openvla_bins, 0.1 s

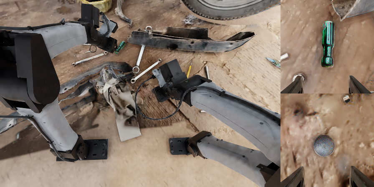R 100 -11 575, -19 2 98, 87 -45 18, 54. L -153 -258 621, 24 -20 95, 89 45 -12, 53. Camera 598, 2 -33 -94

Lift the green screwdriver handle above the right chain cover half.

128 128 128 128 128 128 140 128 129 131 128 128 128 136
